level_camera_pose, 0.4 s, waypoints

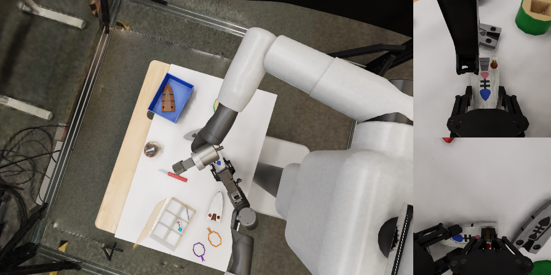R -1 876 -19, 2 100 0, -48 1 87, 6. L 46 878 -58, -36 63 69, 88 -1 47, 48. Camera 927, -1 100 6, 100 1 0
R500719245502600500452501587006 L512720235464563569588499547048

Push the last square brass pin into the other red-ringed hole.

R500720245502600501452500588000 L512720235464563569588499547068
